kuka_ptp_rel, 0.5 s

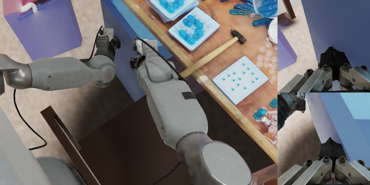R joints 2 85 -76 65 76 -24 4, 505 234 -164, 27 54 -79, 90 -44 0, 0. L joints 50 -70 -1 -56 -54 -14 -50, 522 454 -282, 54 64 -55, 77 -64 1, 0. Camera 171 -198 777, 24 32 -92, 80 -60 0

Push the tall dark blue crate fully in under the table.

R: PTP_REL {A1 0.06, A2 -0.15, A3 0.04, A4 -0.06, A5 -0.04, A6 0.23, A7 -0.05}
L: PTP_REL {A1 -0.20, A2 0.05, A3 0.33, A4 -0.11, A5 -0.07, A6 0.07, A7 -0.26}
